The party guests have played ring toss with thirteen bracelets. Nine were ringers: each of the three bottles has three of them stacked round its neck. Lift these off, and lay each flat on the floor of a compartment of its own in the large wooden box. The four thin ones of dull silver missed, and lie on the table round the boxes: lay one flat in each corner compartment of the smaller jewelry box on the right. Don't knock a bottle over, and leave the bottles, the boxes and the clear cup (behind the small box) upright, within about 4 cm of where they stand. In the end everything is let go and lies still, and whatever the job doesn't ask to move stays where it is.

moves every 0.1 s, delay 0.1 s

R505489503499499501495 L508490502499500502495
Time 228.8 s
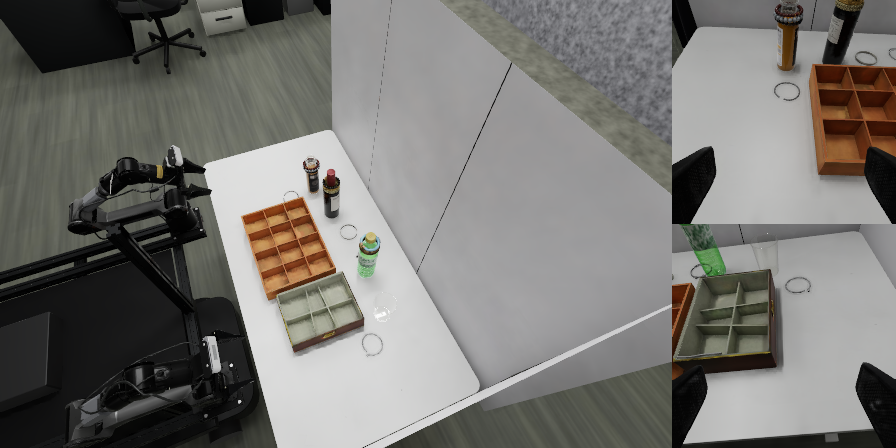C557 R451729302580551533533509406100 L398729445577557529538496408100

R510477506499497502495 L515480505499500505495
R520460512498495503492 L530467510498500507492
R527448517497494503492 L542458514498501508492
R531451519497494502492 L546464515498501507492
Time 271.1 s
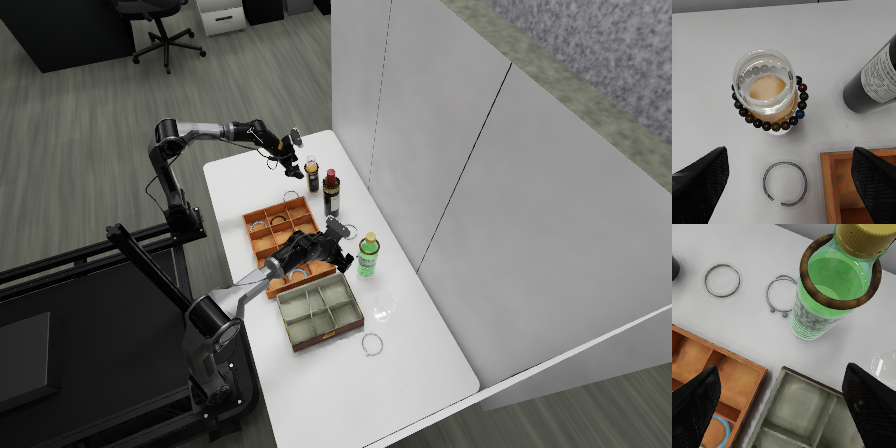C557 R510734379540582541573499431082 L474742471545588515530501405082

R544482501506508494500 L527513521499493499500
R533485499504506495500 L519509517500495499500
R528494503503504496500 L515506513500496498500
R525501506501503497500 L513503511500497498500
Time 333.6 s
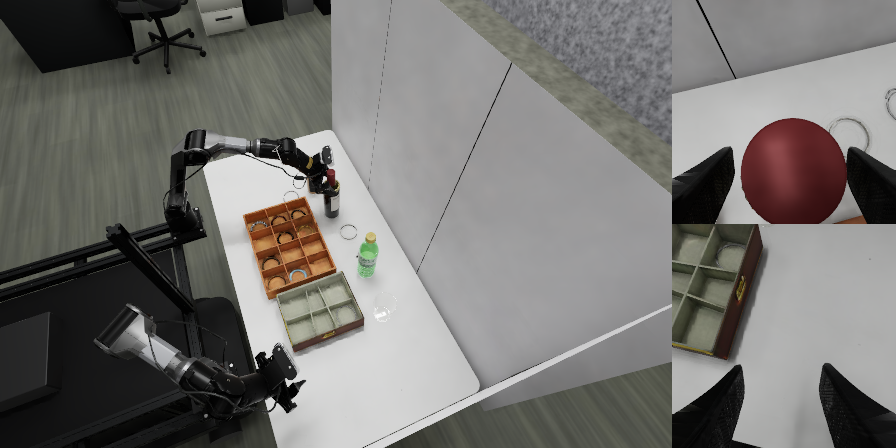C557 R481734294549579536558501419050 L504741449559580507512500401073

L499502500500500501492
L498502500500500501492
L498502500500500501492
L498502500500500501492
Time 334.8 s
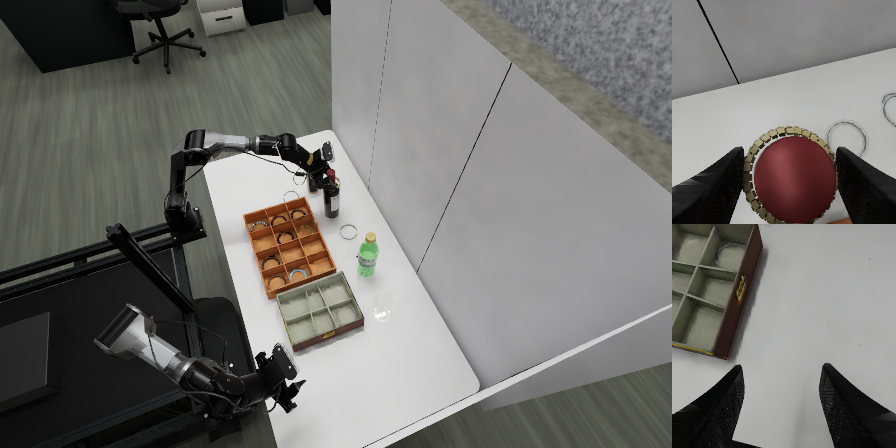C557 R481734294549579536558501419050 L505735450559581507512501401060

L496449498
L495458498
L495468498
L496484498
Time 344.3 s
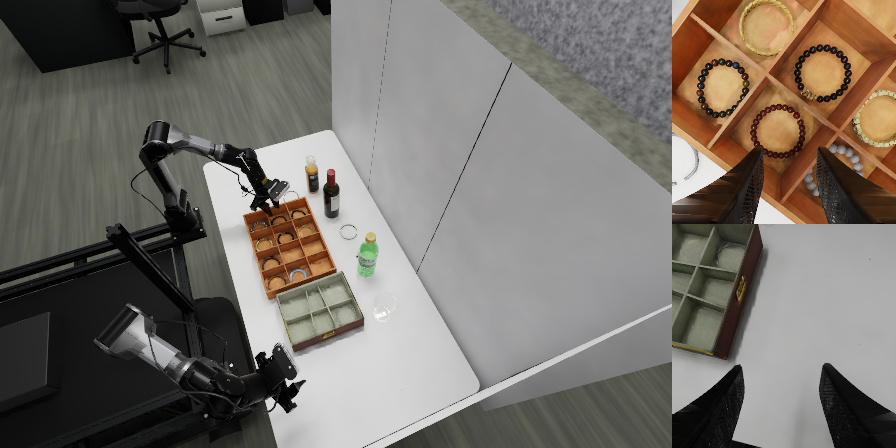C557 R481734294549579536558501419050 L451759436520597487448499415033

L511497538496509496492
L507497528496507497500
L507500527496508497500
L509503531496509497500
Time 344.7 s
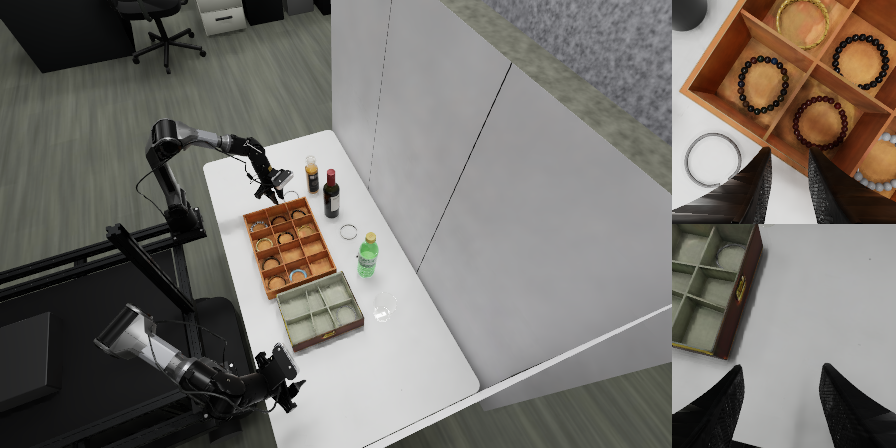C557 R481734294549579536558501419050 L455759448523596483441500419024

L510506537496510496500
L507503526497507497500
L504512515497505498500
L503519508497503499500
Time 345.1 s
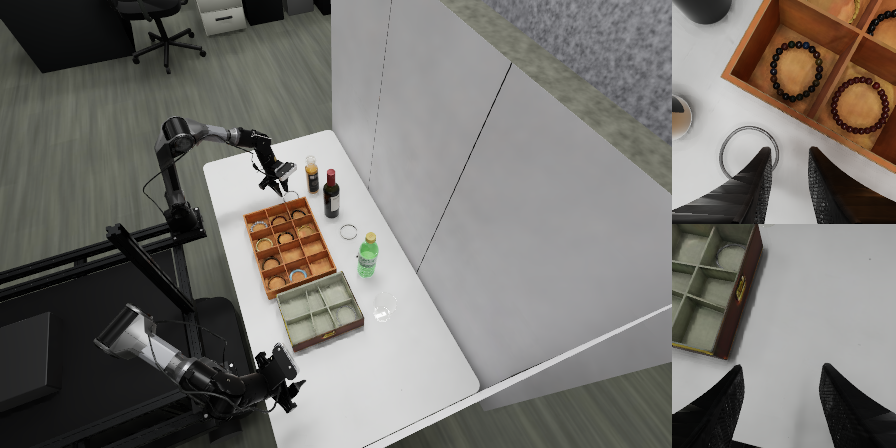C557 R481734294549579536558501419050 L457762458524595479435500424024

L503522507497503499500
L503520507498502498500
L502516506
L501514504
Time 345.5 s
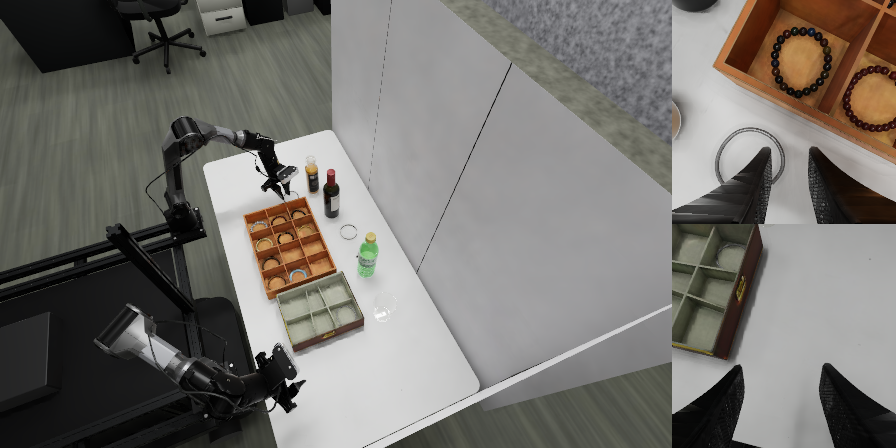C557 R481734294549579536558501419050 L458769460523594476432498427024

L500511502
L500510501
L499508500
L499508501
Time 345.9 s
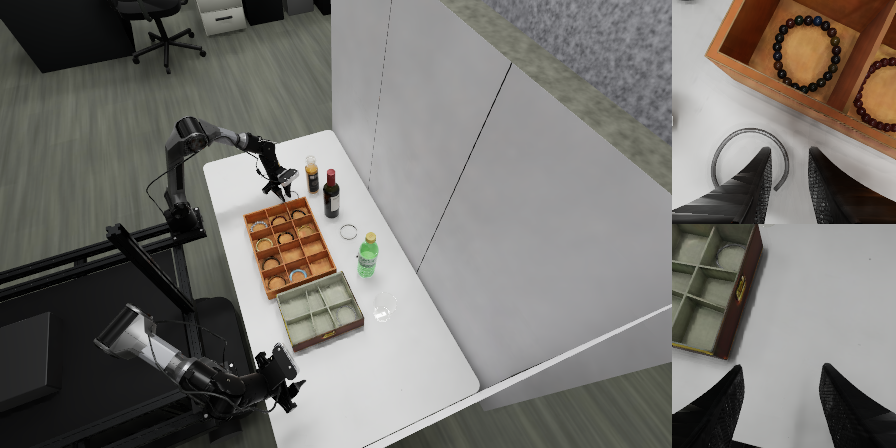C557 R481734294549579536558501419050 L458773460524594476432498427024

L499508500
L500507501
L500504500
L499501500
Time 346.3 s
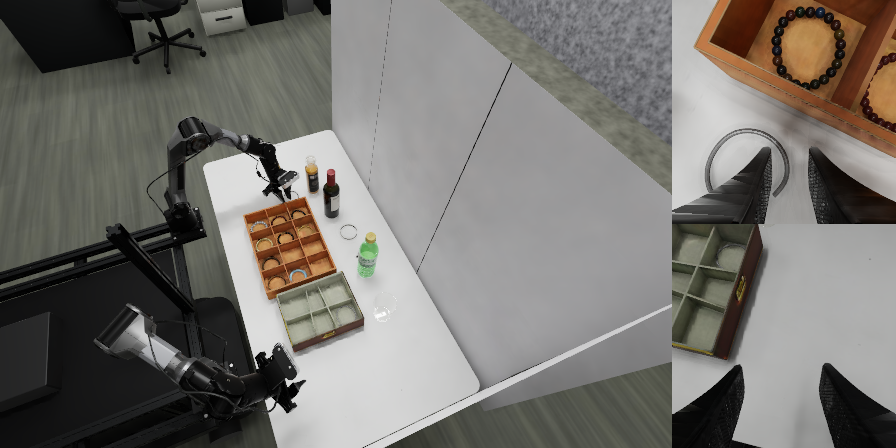C557 R481734294549579536558501419050 L458776460524594476432498427024

hold
hold
hold
hold
hold
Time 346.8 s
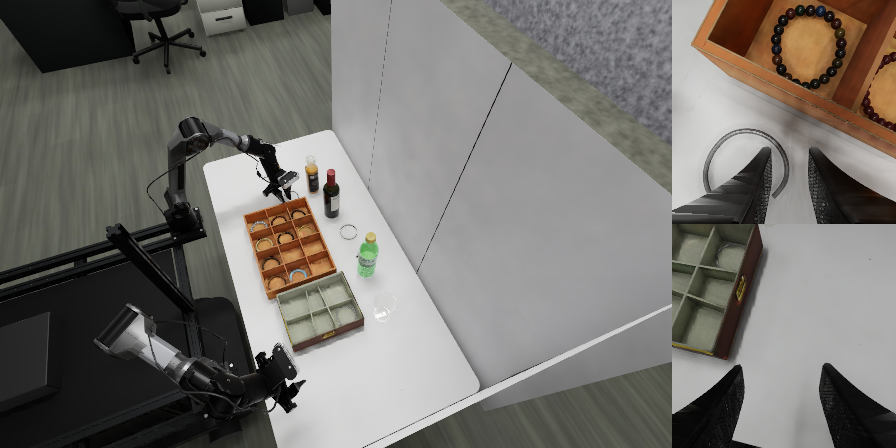C557 R481734294549579536558501419050 L458776460524594475432498427024

L499502503500503500500
L498506505500506500500
L498512505500507500500
L499516504500507500500
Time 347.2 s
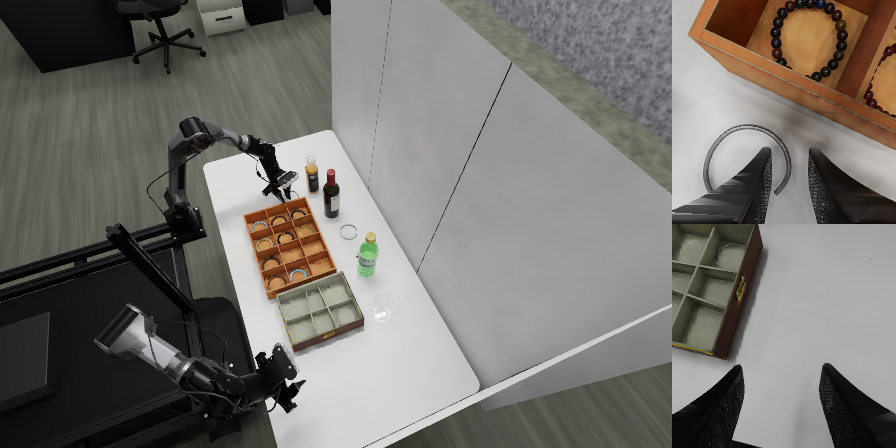C557 R481734294549579536558501419050 L458778462524594475430499429024

L501516502499505500500
L502514502
L503508502
L502506501
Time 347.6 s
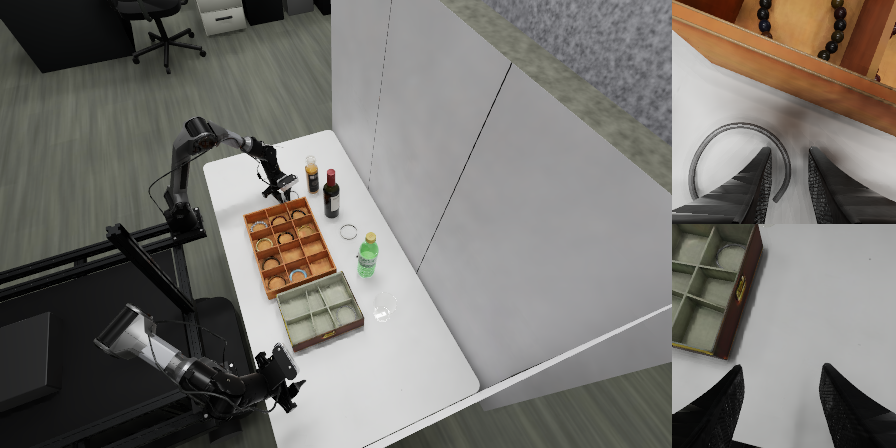C557 R481734294549579536558501419050 L457782462522593472426498433024

L501506501501500500495
L500506501501500500495
L500506501500500501492
L498506500500500501492
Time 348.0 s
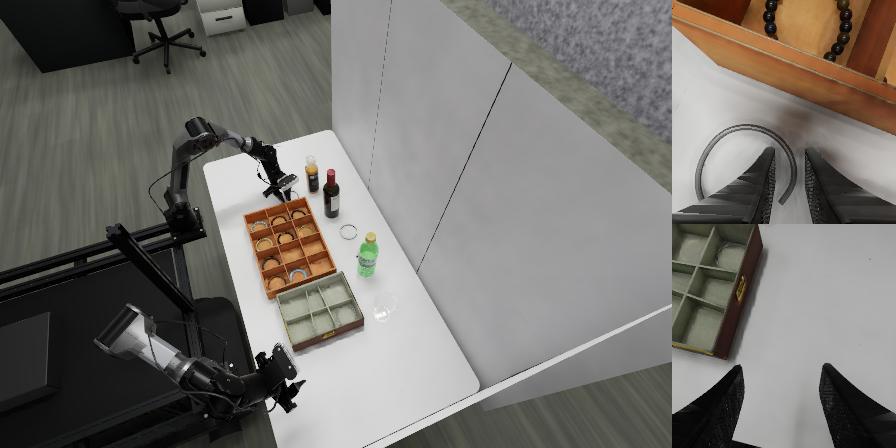C557 R481734294549579536558501419050 L458782462524593473426499432018

L498505499499500502493
L497506498499500502495
L496506498499501502495
L495506497499501502495
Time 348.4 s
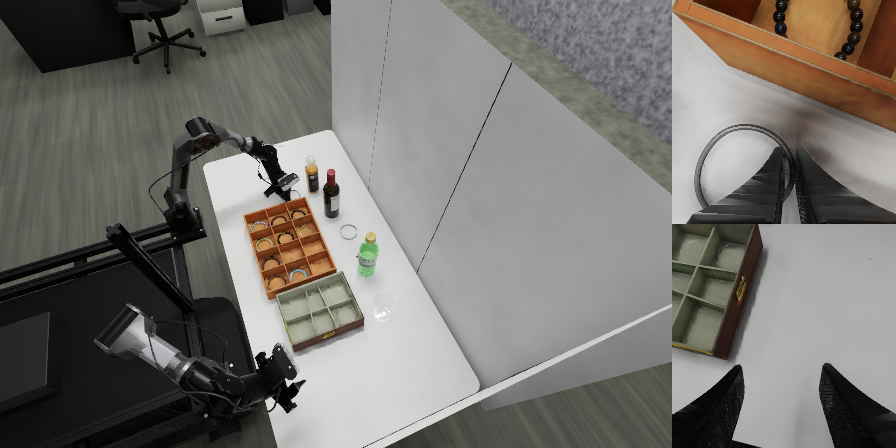C557 R481734294549579536558501419050 L459782463525593474427501432007

L495506497499501503495
L495506497499501503500
L494506497
L494506497
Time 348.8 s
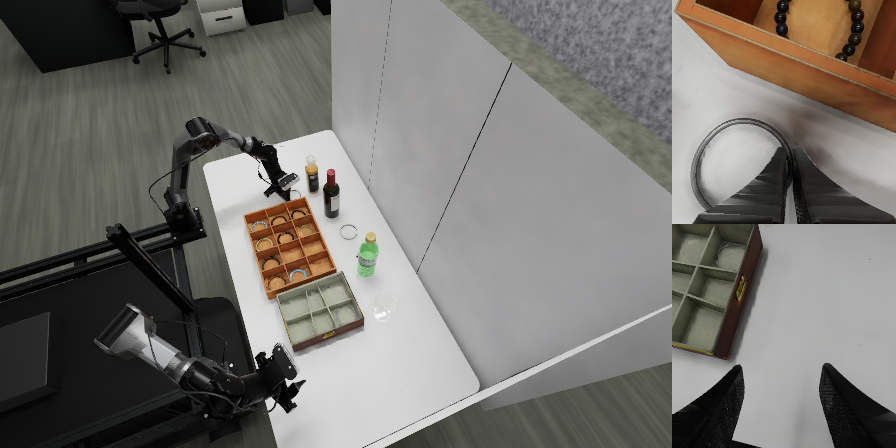C557 R481734294549579536558501419050 L459782463525593474427501432004

L494493497499501503506
L494481497499501503500
L495472496
L498465498
L501472499
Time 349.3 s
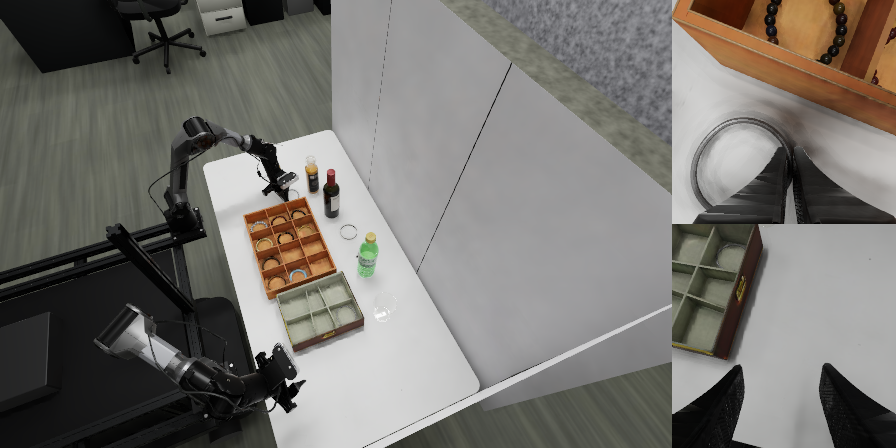C557 R481734294549579536558501419050 L457778463522594473427498432004

L500482499
L499490499
L500492499
L500492499
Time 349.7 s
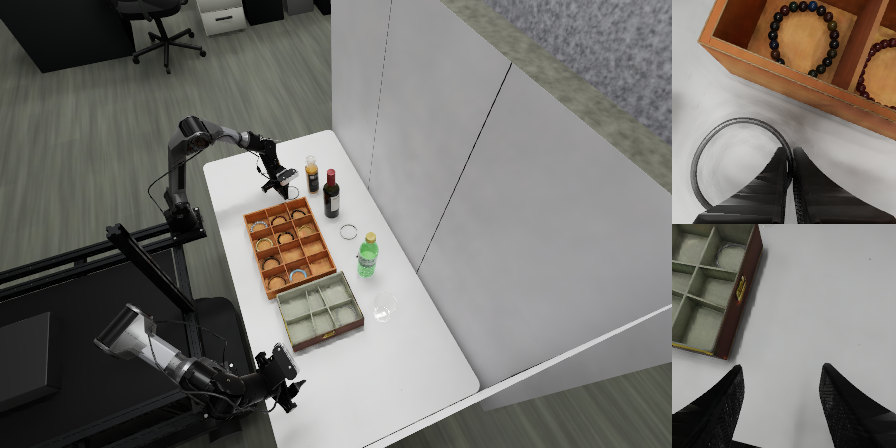C557 R481734294549579536558501419050 L458775462522594473427498432004

L500492499
L500492499
L500492500
L500492499
L500493500
L500494500
L501494500
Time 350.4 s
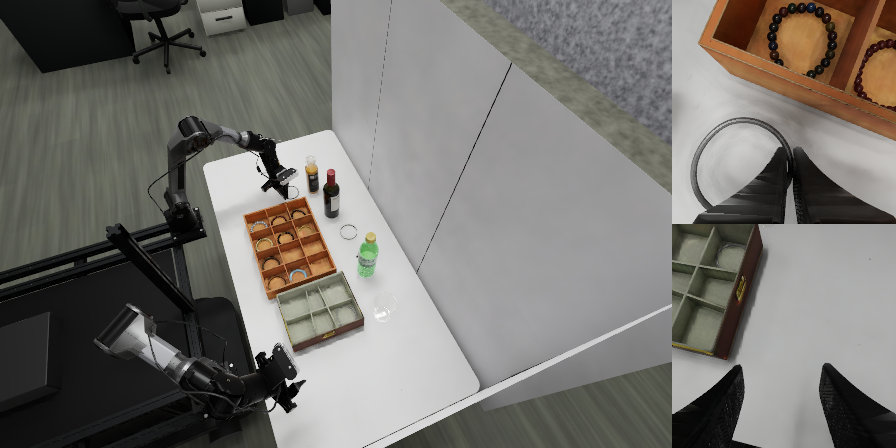C557 R481734294549579536558501419050 L457774462522594473427498432004

L501494500
L501494500
L500495500
L500495500
L500496500
L500496500
L500496500
L501497500
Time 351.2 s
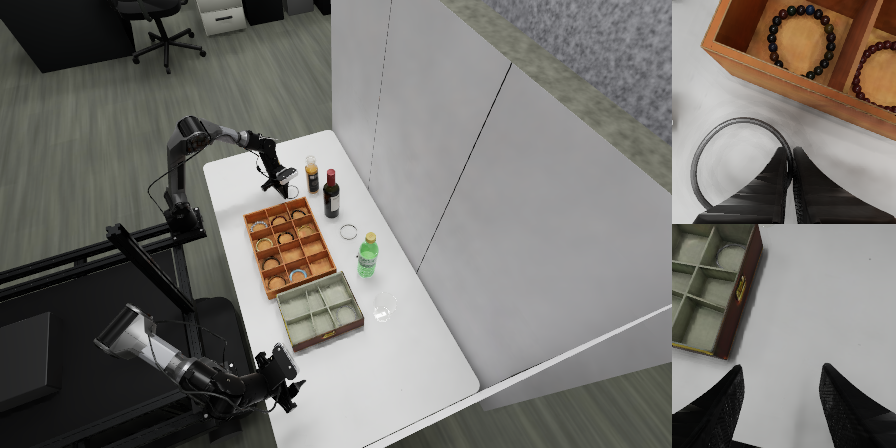C557 R481734294549579536558501419050 L457773462522594473426498432004

L501498500
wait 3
L500486500
L500473499
L502461487499498500500
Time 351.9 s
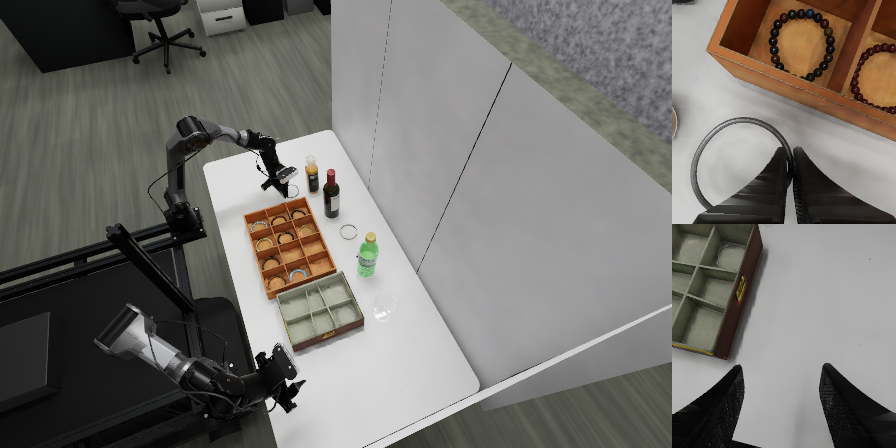C557 R481734294549579536558501419050 L458771463522594473426498432004

L504455475498496500500
L506468463497494501500
L507483457497493501500
L507493455497492502500
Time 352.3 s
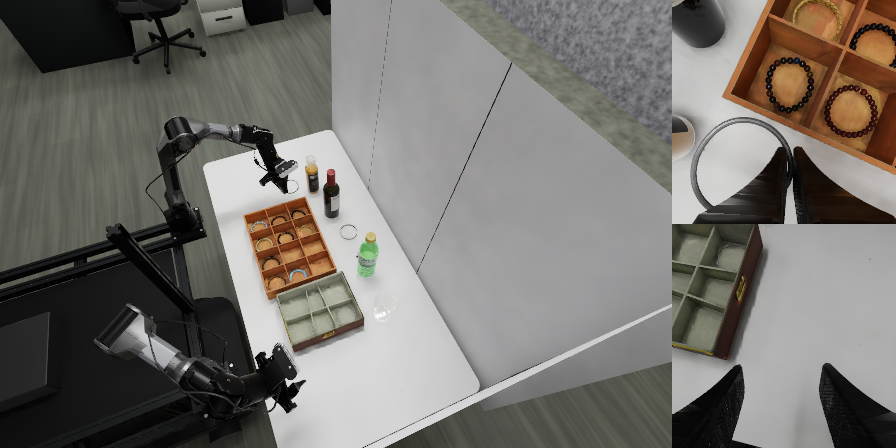C557 R481734294549579536558501419050 L459758455524593473430497429004

L504499468498494501500
L506500470498493500500
L507499467498492500500
L509498460498491500500
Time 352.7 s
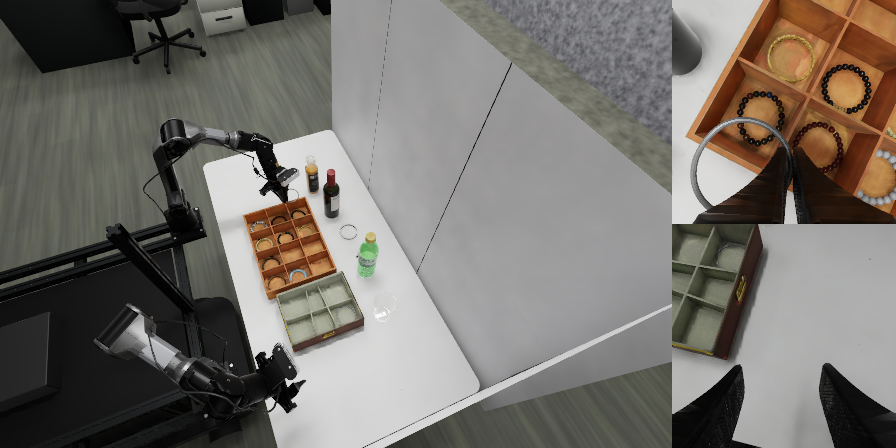C557 R481734294549579536558501419050 L461756443523593471435493425004

L507498470499493500500
L507499470499493500500
L508498467498492500500
L509498460498491500500
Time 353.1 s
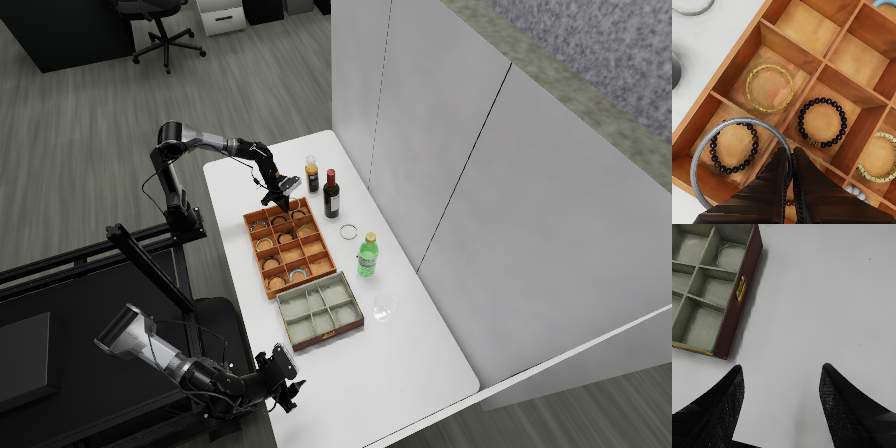C557 R481734294549579536558501419050 L463755431524593471441491420004

L507499471498493500500
L507498471499493499500
L509497467498493499500
L511496459498492499500
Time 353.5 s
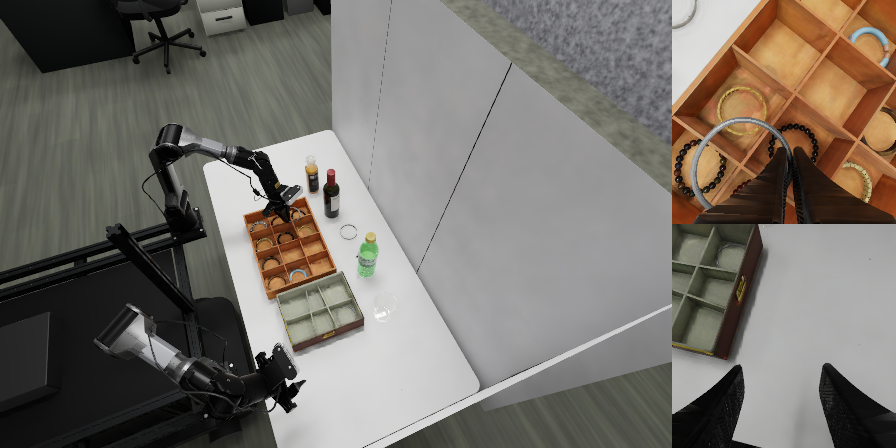C557 R481734294549579536558501419050 L464754420525593471447488416004

L510496470498494498500
L511498470498493498500
L512499466498492499500
L513500459498491499500
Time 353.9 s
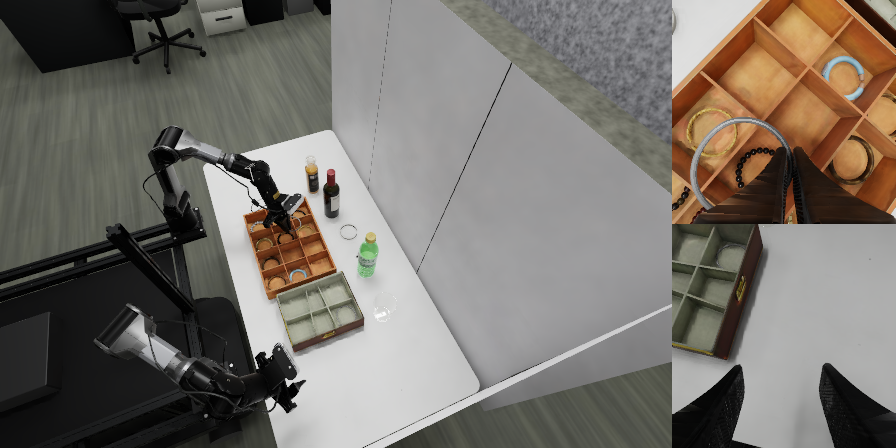C557 R481734294549579536558501419050 L466753409527592471453486413004

L510501470499493499500
L510502470498493499500
L512503465498493499500
L513503458497492499500
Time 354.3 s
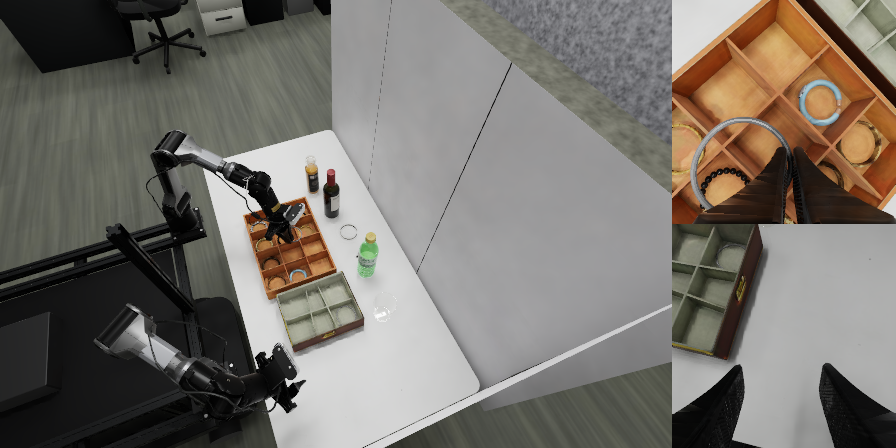C557 R481734294549579536558501419050 L468752398528592472461485409004

L511503468498494499500
L510504468498494499500
L512504464497493499500
L512505457497492499500
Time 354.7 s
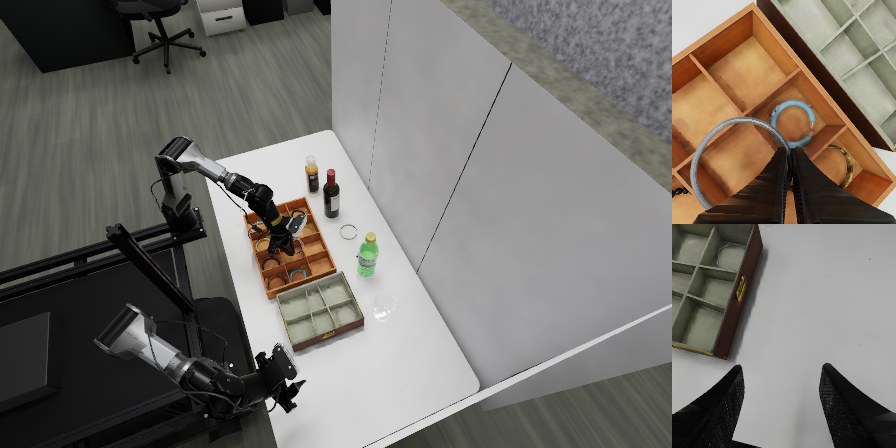C557 R481734294549579536558501419050 L470753387529592472467482407004

L510505468498494499500
L510505467498494499500
L511506464497493499500
L511507457496492499500
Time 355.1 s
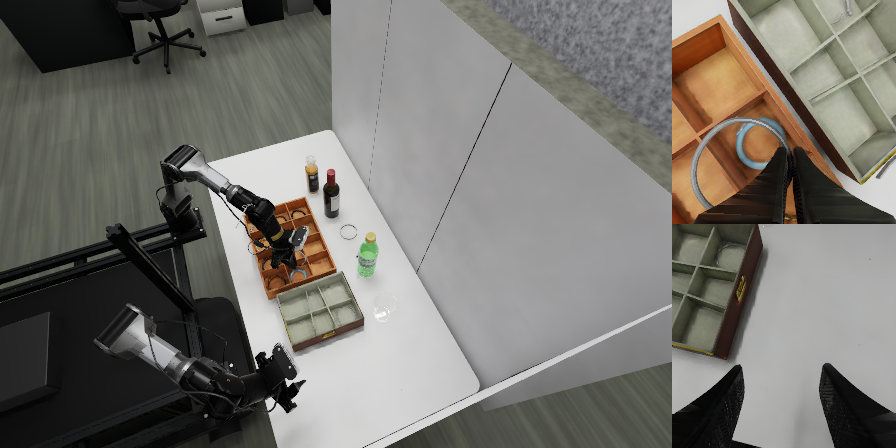C557 R481734294549579536558501419050 L473754376531591473475480405004

L508506467497494499500
L508506467498494499500
L509506463498494499500
L509507457497493500500
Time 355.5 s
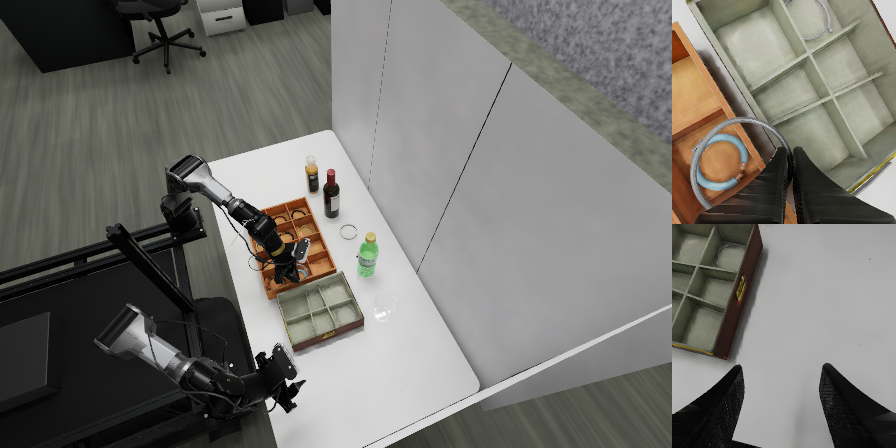C557 R481734294549579536558501419050 L476756364533590473483478404004

L505507468498495500500
L505508468498495501500
L506508464498494501500
L507508458498493500500
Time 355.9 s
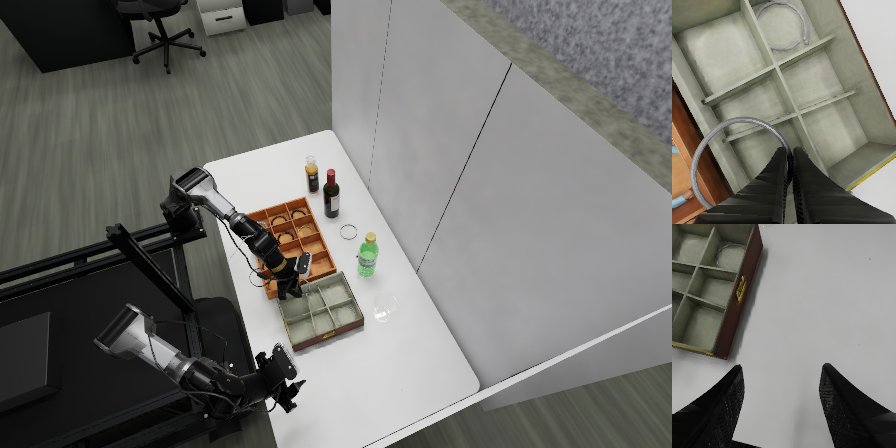C557 R481734294549579536558501419050 L478757353535590473490475404004

L504507468499495500500
L503507470499495500500
L505507472499495500500
L505506472498495500500
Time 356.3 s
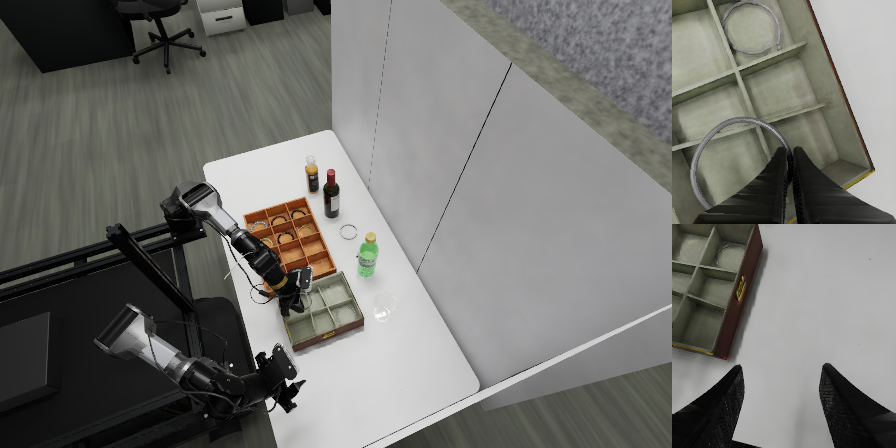C557 R481734294549579536558501419050 L480759342537589474497473404004

L503507474499497501500
L502506478499498501500
L501505486
L500505489500499500500
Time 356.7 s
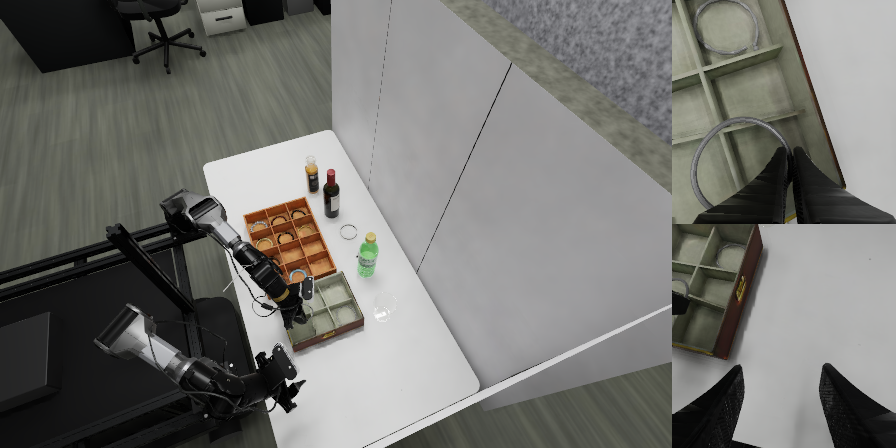C557 R481734294549579536558501419050 L481760334537589474502472404004

L500504489
L500504488500499499500
L500504487500499499500
L501504488
